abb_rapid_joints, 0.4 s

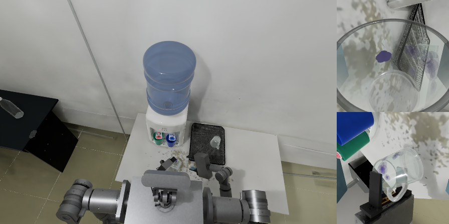R joints 97 -105 71 116 21 -90 -100, 315 -144 156, 36 67 -65, -68 -29 -67, 82. L joints -66 -106 153 -94 56 41 -113, 327 -14 102, 69 -52 -50, 30 -43 85, 72. Camera -104 -18 1386, 55 3 -83, 7 -100 0
T_ROB_R: MoveAbsJ [97.3,-105.0,70.5,116.0,21.0,-89.8,-99.8], vmax, fine, tool0;
T_ROB_R: g_MoveTo 82.0;
T_ROB_L: MoveAbsJ [-66.2,-105.6,153.1,-94.1,55.8,41.0,-112.9], vmax, fine, tool0;
T_ROB_L: g_MoveTo 72.3;

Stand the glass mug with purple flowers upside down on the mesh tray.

T_ROB_R: g_MoveTo 81.8;
T_ROB_L: MoveAbsJ [-68.4,-108.1,152.9,-92.8,47.7,41.9,-133.0], vmax, fine, tool0;
T_ROB_L: g_MoveTo 65.7;
